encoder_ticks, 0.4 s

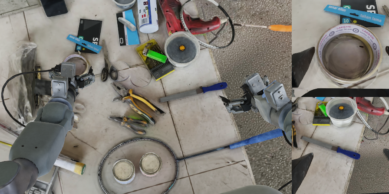R joints -9 16 -82 110 75 5 21, 399 -270 191, 62 25 -74, 37 -93 0, 101. L joints 20 -67 64 -39 -78 -8 -3, 643 165 24, 72 -26 -64, -34 -94 0, 101. Camera 109 69 1439, 25 -7 -97, -26 -97 0
1948,2227,1119,3298,2899,2099,2292,101,2274,1285,2781,1602,1162,1956,2012,101

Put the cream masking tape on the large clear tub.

1948,2227,1119,3298,2899,2099,2292,101,2274,1285,2780,1603,1161,1956,2012,61
